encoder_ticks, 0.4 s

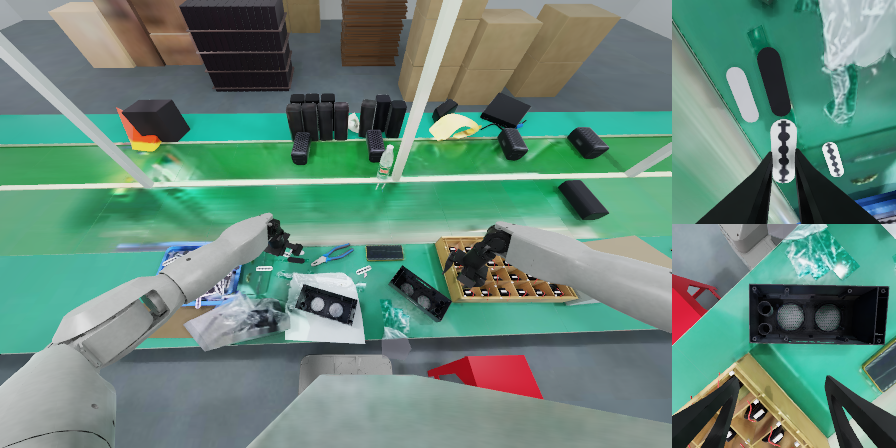R joints -46 -70 82 97 12 26 64, 400 -357 177, -26 22 -94, 64 77 0, 75. L joints 36 44 -66 -75 -29 8 65, 549 287 71, 0 -1 -100, -94 35 0, 20. Torso joints -129. Base. Head 0 58. Camera 161 59 904, 54 0 -84, 0 -100 0
1524,1252,2981,3148,2184,2339,2773,75,2455,2553,1302,1197,1723,2140,2785,20,-129,0,0,2048,2048,2705

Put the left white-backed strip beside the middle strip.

1524,1252,2981,3148,2184,2339,2773,77,2426,2564,1367,1297,1799,2216,2745,0,-129,0,0,2048,2048,2705
